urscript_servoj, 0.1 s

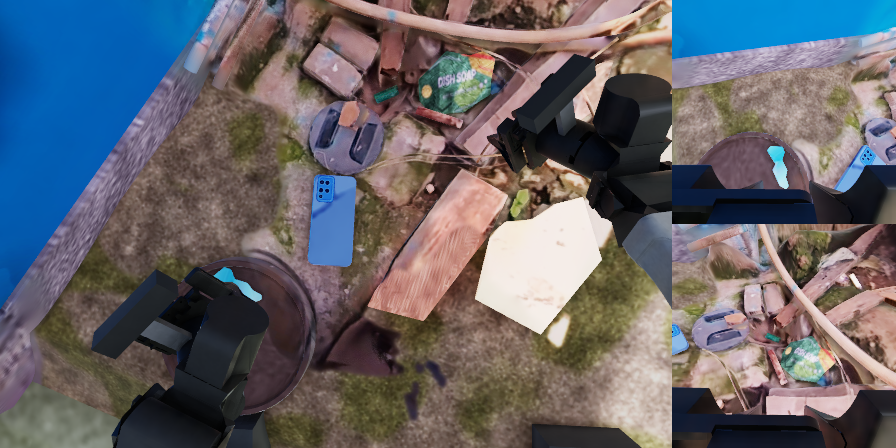R joints 8 137 99 -9 -28 -26, 559 -167 116, 53 55 -65, 71 -70 -1, 50. L joints -24 87 63 -50 -37 -63, 302 247 226, 44 45 -78, 71 -71 -2, 55. Camera 420 37 760, -1 9 -100, 0 -100 -9
servoj([0.1351, 2.3865, 1.7294, -0.1631, -0.4935, -0.4598]) # right
rq_move(83) # right
servoj([-0.4180, 1.5270, 1.1066, -0.8799, -0.6385, -1.1054]) # left
rq_move(65) # left

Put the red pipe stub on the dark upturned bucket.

servoj([0.1705, 2.6243, 1.9403, -0.1677, -0.5490, -0.5262]) # right
rq_move(85) # right
servoj([-0.3584, 1.4683, 1.1547, -0.7700, -0.5439, -0.7782]) # left
